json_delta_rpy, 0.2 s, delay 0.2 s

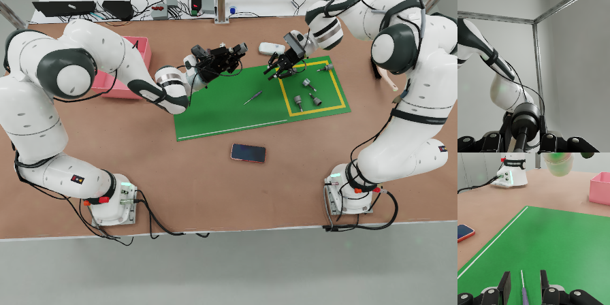R 490 -197 134, -43 82 -39, 88 47 2, 35. L 423 -46 366, 14 -83 54, -9 54 84, 32. Camera -174 26 1018, 31 -2 -95, -4 -100 1

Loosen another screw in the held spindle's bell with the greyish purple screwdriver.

{"right": {"position": {"x": 2.6, "y": -2.7, "z": -12.4}, "rotation": {"roll": -0.3, "pitch": -0.3, "yaw": 1.1}}, "left": {"grip": 0.00}}
